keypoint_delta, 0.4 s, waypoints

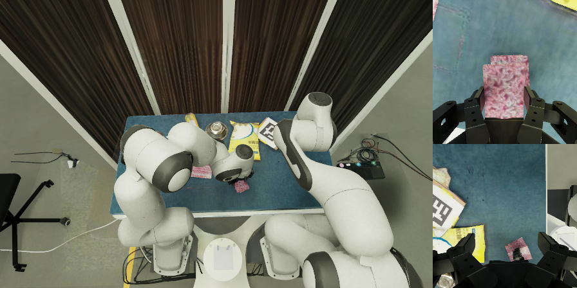R 311 882 457, 1 100 -1, -5 -1 -100, 85. L 111 1131 404, 2 100 -1, 94 -2 33, 51. Camera 1189, 0 88 48, 100 0 0

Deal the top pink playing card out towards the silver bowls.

L497497499486500500504498507
